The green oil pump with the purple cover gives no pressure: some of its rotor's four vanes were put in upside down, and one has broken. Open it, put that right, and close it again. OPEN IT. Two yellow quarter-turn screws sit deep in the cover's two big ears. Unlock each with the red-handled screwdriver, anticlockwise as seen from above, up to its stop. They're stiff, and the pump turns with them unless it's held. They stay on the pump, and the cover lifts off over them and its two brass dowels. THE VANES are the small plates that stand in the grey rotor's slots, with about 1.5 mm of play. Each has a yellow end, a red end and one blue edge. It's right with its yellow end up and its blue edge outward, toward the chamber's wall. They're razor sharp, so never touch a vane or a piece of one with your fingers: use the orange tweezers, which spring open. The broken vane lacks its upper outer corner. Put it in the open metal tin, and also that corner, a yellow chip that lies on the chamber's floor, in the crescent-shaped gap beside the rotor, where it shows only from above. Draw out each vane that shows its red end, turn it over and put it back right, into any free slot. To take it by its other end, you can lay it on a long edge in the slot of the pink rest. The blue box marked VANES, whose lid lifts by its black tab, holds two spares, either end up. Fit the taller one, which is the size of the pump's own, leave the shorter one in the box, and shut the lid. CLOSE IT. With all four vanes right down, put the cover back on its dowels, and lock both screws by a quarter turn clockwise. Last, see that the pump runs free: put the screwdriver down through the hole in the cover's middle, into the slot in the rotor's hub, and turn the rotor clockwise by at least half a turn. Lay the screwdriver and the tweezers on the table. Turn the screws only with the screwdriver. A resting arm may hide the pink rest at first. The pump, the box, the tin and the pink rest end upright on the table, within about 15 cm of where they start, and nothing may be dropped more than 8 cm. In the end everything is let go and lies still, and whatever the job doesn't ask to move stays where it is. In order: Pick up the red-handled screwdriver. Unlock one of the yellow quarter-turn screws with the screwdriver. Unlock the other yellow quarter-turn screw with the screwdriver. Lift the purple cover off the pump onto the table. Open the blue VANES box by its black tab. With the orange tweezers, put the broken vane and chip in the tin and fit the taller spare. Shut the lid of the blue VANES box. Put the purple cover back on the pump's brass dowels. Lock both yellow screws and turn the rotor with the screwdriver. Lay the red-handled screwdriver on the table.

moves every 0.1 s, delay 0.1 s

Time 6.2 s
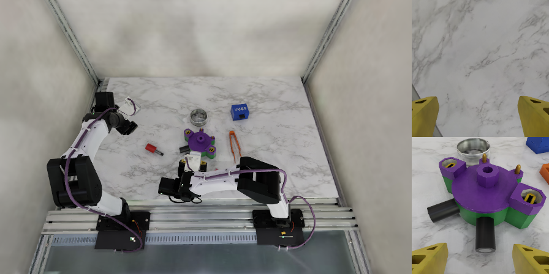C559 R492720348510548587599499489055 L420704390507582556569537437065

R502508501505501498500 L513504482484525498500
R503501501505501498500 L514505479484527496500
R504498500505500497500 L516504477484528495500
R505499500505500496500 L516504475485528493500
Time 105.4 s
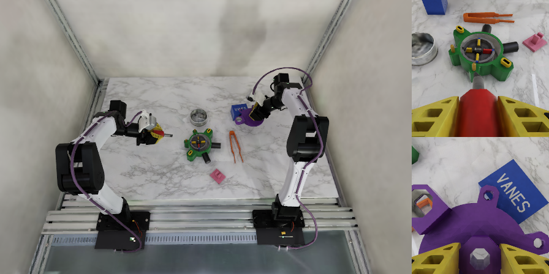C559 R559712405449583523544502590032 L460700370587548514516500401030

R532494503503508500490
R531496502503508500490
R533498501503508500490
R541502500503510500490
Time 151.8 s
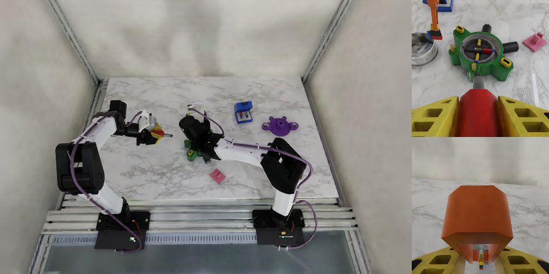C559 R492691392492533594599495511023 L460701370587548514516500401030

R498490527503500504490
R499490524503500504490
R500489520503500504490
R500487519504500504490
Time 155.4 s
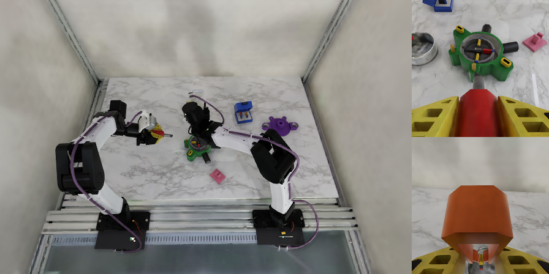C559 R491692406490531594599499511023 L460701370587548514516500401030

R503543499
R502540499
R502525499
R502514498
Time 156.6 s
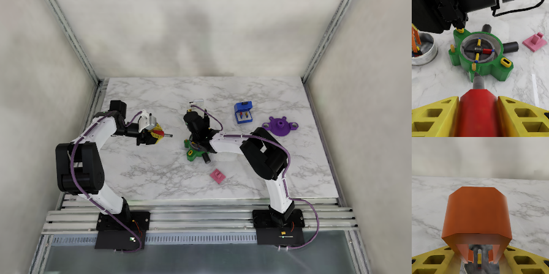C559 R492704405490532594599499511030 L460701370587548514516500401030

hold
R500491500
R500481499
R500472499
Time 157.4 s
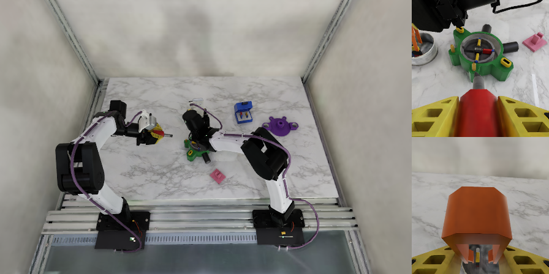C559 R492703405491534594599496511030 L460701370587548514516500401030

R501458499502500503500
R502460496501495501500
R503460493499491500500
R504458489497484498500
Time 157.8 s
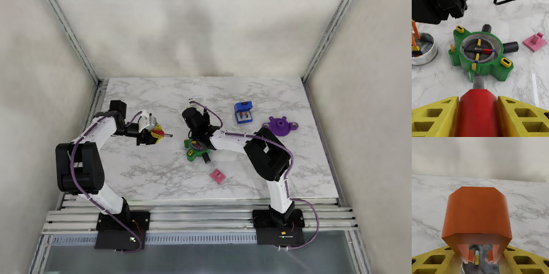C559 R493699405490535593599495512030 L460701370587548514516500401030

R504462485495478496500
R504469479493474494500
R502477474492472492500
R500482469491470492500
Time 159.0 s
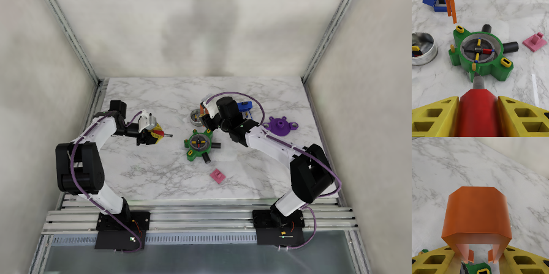C559 R502691386442554562568490572030 L460701370587548514516500401030

R501495446498468505500
R499493454499473505500
R497496463500478505500
R496498470500482505500
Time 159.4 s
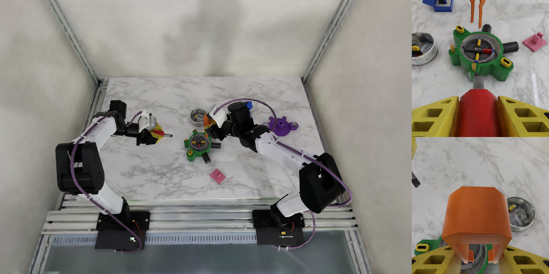C559 R505694375430555546551494586030 L460701370587548514516500401030

R497500475500486505500
R496494480502488505500
R495486485503490506500
R495484489503492506500
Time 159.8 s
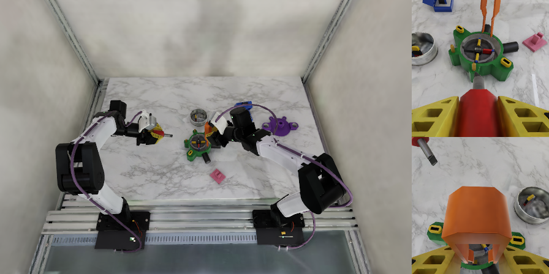C559 R506700371428557539545496589030 L460701370587548514516500401030

R496485492503494506500
R497488493502495505500
R497490494501495504500
R497492495500495504500
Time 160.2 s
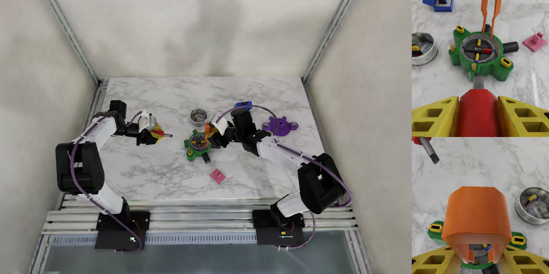C559 R506701371427557539545496589030 L460701370587548514516500401030

R496491494500495504500
R495491493500495504500
R495491492500495504500
R495492492500494504500
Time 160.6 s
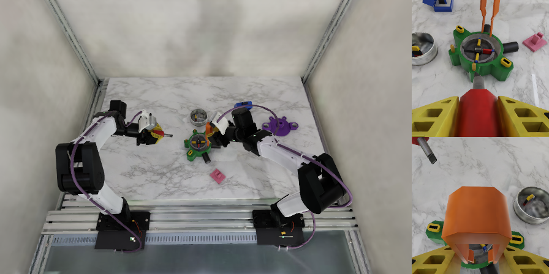C559 R506700372427556539545496589030 L460701370587548514516500401030

R495492492500494504500
R495492492500495503500
R495492493500495503500
R497493495501497502500
R498494496
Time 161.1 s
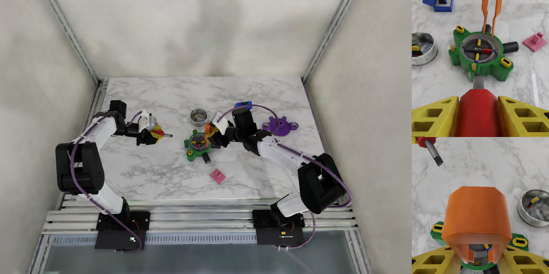C559 R506700370424555536542498591030 L460701370587548514516500401030

R499495498
R499495498
R500495499
R500496499
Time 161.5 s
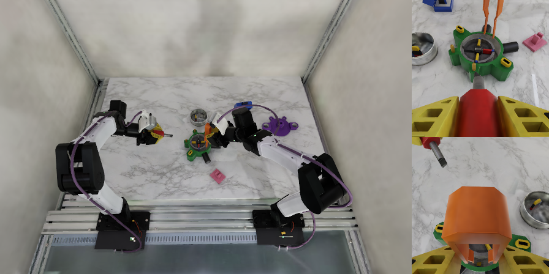C559 R505699370424554536541498591030 L460701370587548514516500401030

R500498499
hold
hold
hold
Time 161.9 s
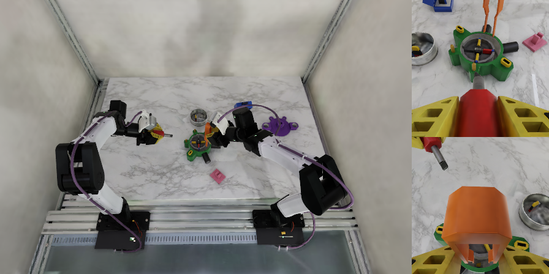C559 R506699370424554536541498591030 L460701370587548514516500401030

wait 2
R500500500499499500500
R499501498
R498501498
R498501498
R499504499
R498507499497499499500
R498511499497499499500
R498515500496499498500
R497520501495499497500
R496525501495498496500
R496524501495499496500
R496522501496499496500
R495519501496499497500
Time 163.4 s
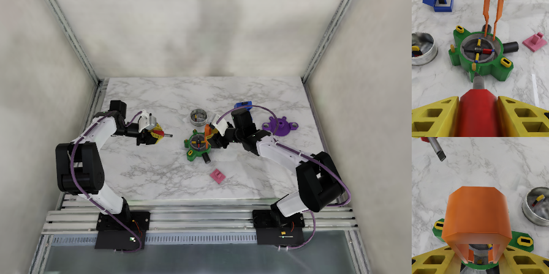C559 R505702370425556534541499591030 L460701370587548514516500401030

R495521501496499496500
R495522502496499496500
R495520502497499496500
R496520503497499496500
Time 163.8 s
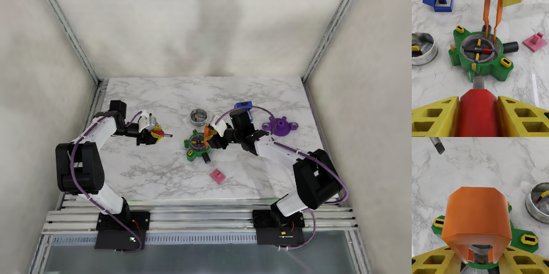C559 R505705370425558532540500592030 L460701370587548514516500401030

R496518502498500497500
R496515502498500497500
R497513502498500497500
R498513502498500497500
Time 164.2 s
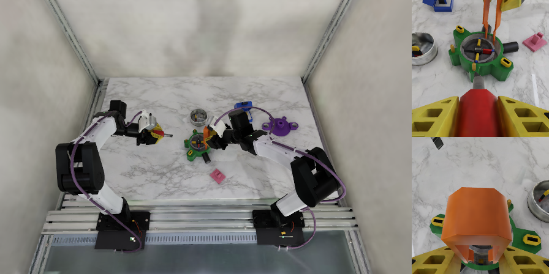C559 R504707370426559532539500592030 L460701370587548514516500401030

R498513502498500497500
R498513502498500497500
R498510502
R498504502
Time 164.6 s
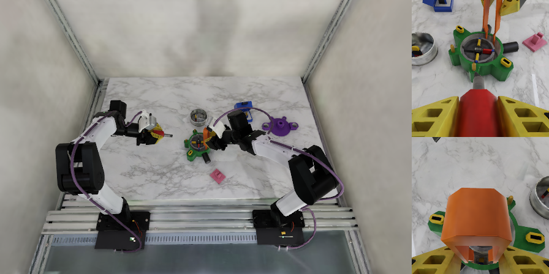C559 R504710370427561530539501592030 L460701370587548514516500401030

R499499502
R499498502
R499498502
R499498502
R499498501
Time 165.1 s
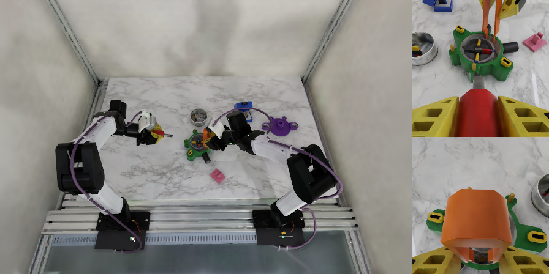C559 R504710370427562530539501592030 L460701370587548514516500401030

R499498501
hold
hold
hold
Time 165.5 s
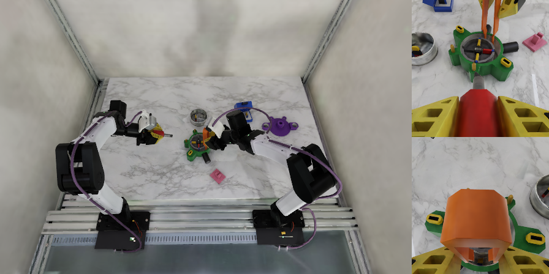C559 R504710371427561531539500592030 L460701370587548514516500401030

hold
hold
R501500498
R502500498
R502500498
R502500498
R502500498
R502500498
R502500497
R502500498
R502501498
R502500498
R502500498
R502501497
R501500497
R501500498
R501500498
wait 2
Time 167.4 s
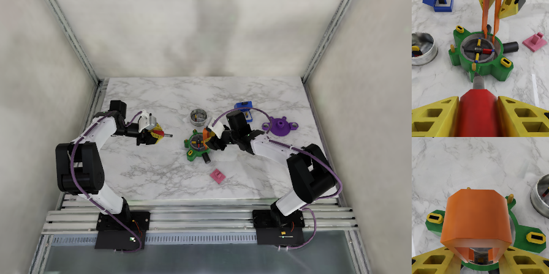C559 R504710370428562531539501592030 L460701370587548514516500401030

hold
hold
hold
hold
R500500500499500500470
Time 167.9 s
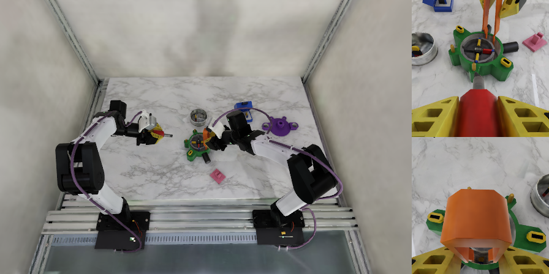C559 R504710370427562531539500592030 L460701370587548514516500401030

R500500500499500500470
R500500500499500500477
R499500500499500500477
R499500500499500500477
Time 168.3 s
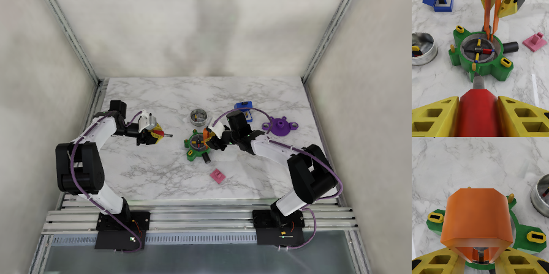C559 R504710370427562531539501592024 L460701370587548514516500401030

R500494499500500501490
R501489499501501502490
R502483498501501503490
R503480498502501504490
R503480498501501504490
R504481499501501504490
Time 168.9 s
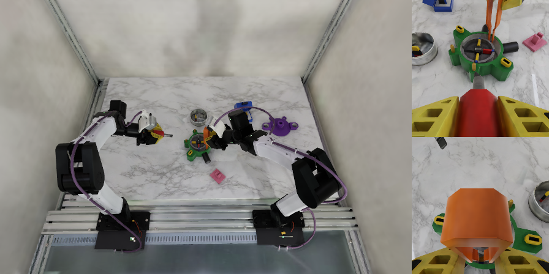C559 R504705369425559532538499592024 L460701370587548514516500401030

R504480500501502505490
R505479501501502505490
R505477502500502504490
R503476503499502502490
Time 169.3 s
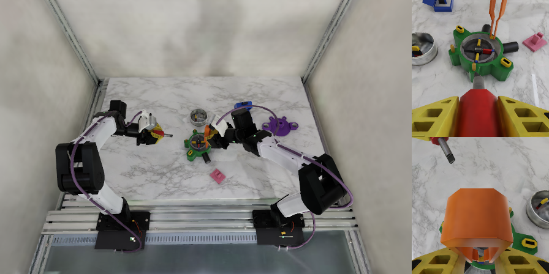C559 R505699367423555532538499592024 L460701370587548514516500401030

R502478505
R500477507500502502490
R500479506501502502490
R501481506501502502490
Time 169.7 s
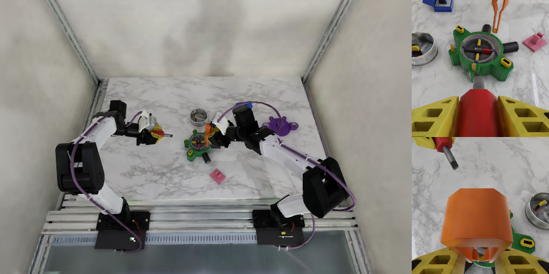C559 R506696367423556531538500593024 L460701370587548514516500401030

R500474509501502502490
R498468513502502502490
R493467526502502502490
R490473537
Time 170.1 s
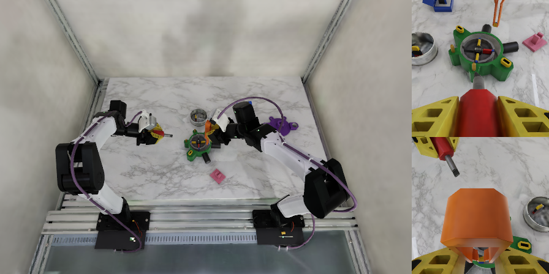C559 R505688369423555532538499593024 L460701370587548514516500401030

R489485541
R489499545497502498490
R490504545497501497490
R490501545498500498490
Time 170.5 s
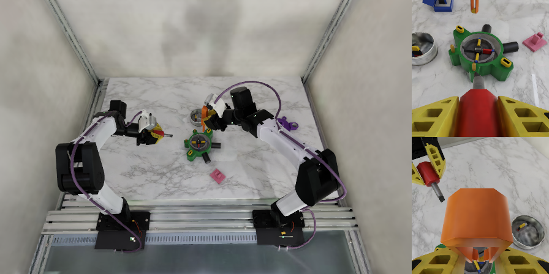C559 R501683381423555533539500592024 L460701370587548514516500401030

R492504546
R492508547499500498490
R492513547
R494517548
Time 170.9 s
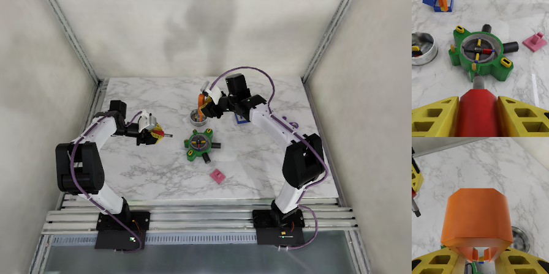C559 R497682394423555533539499592024 L460701370587548514516500401030

R496520548499500497490
R497521547
R499518534
R500520527
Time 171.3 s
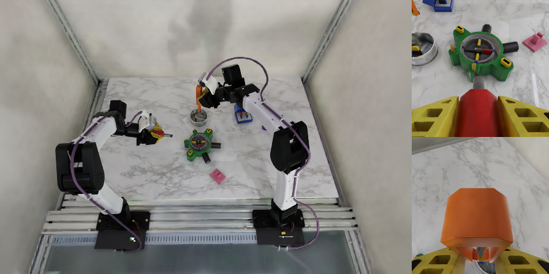C559 R496685407425556533540499592024 L460701370587548514516500401030

R500520524
R499519528
R500521527
R501520522
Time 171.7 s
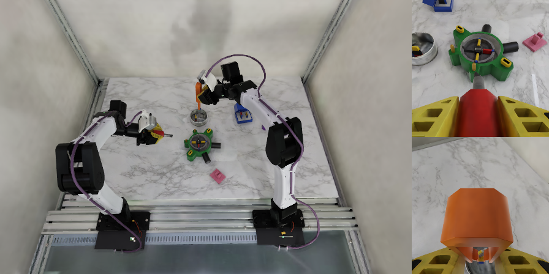C559 R496688412425557533539499592024 L460701370587548514516500401030

R501520516
R501519512
R500521511
R501523511
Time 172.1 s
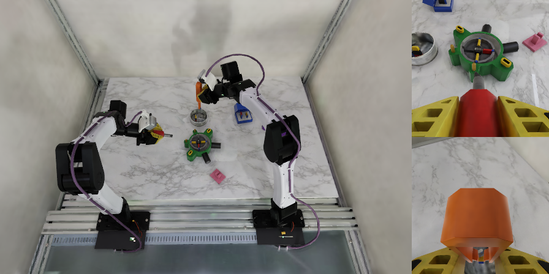C559 R496689414425557533539499592024 L460701370587548514516500401030

R501526512
R501527512
R501527512
R501525512
R501523512
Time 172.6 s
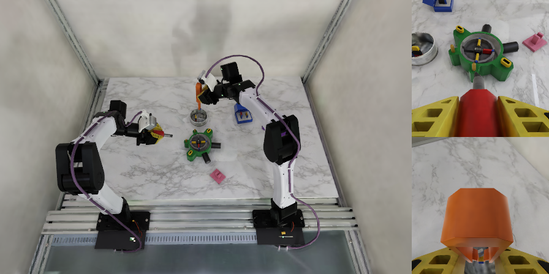C559 R496690414425557532539499592024 L460701370587548514516500401030

R501522511
R501522511
R501520509
R501512506
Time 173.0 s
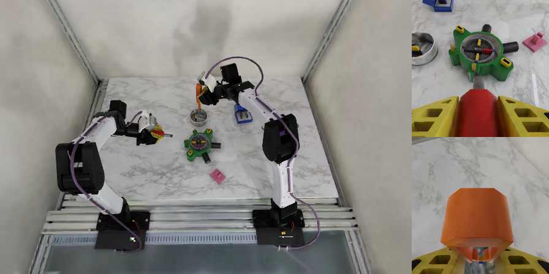C559 R496695416425558532539500592024 L460701370587548514516500401030

R500502503
R499495501
R499496500
R500497499
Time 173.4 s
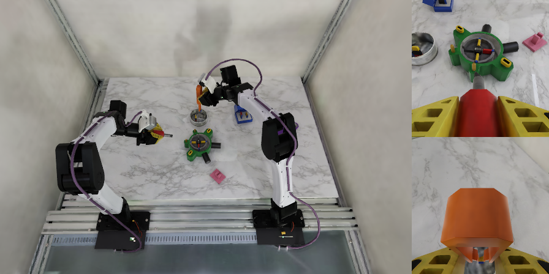C559 R496697417425558532539500592024 L460701370587548514516500401030

R500497499
R500497499
R500497499
R500497499
R500497499
R500497499
R500498499
R500498499
R500498499
R500498499
R500498499
R500498499
R500498499
R500498499
R498508499
R497517499
R497527499
R497530501
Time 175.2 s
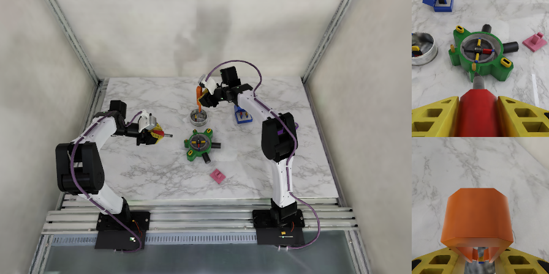C559 R496701416425559531539501592024 L460701370587548514516500401030

R496529504
R495529505
R495523505
R495519505
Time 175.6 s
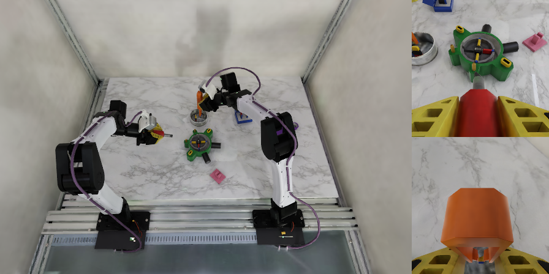C559 R496706415425558532539500592024 L460701370587548514516500401030

R496516505
R496516504
R496518503499499499514
R496518502498499499506
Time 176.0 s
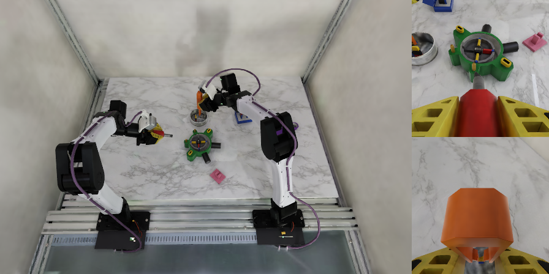C559 R496706416425557533539498592024 L460701370587548514516500401030

R498516502498500499505
R498507501
R499498501
R499496501
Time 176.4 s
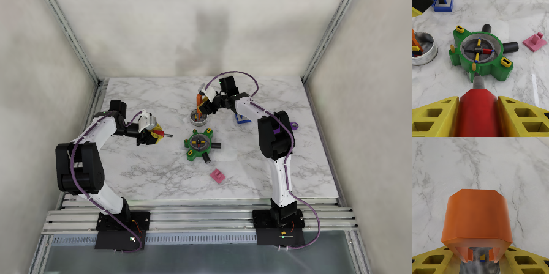C559 R496711417425558532539500592031 L460701370587548514516500401030

R500497501
R500489500
R500481499
R500472499
R500464499
